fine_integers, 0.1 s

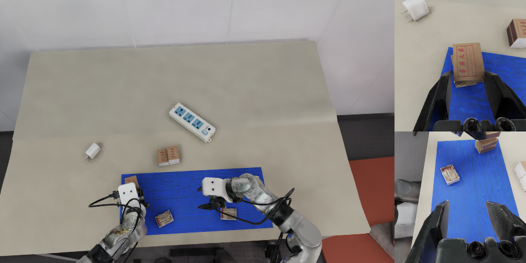R 285 0 102, -5 76 -65, 100 6 -1, 46. L 323 214 59, 76 21 -61, 25 -97 -3, 36. Camera 60 19 1020, 44 -1 -90, 0 -100 1
28527,37,10212,-16470,-17418,-7553,4579,32271,21387,5924,-26862,-3260,-13124,3629

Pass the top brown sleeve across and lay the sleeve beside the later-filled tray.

28523,20,10187,-16487,-17413,-7536,4732,31538,19789,6846,-27963,-661,-13490,3508
